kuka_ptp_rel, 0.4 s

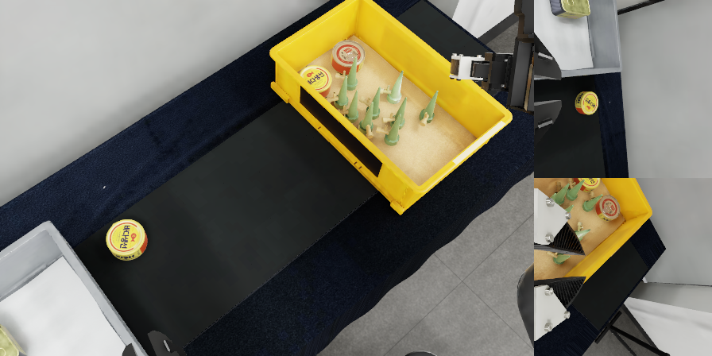R joints 15 -54 -4 -119 -99 21 -71, 460 -487 230, 50 -41 -76, -66 -75 -3, 32. L joints 30 34 0 -128 33 28 11, 420 257 247, 85 -13 -50, -16 -99 0, 25. Camera 172 233 1117, 35 -29 -89, -64 -77 0

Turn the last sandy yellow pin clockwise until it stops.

R: PTP_REL {A1 -0.09, A2 -0.01, A3 -0.05, A4 0.10, A5 -0.14, A6 0.07, A7 0.02}
R: GRIP(32.4)
L: GRIP(25.2)
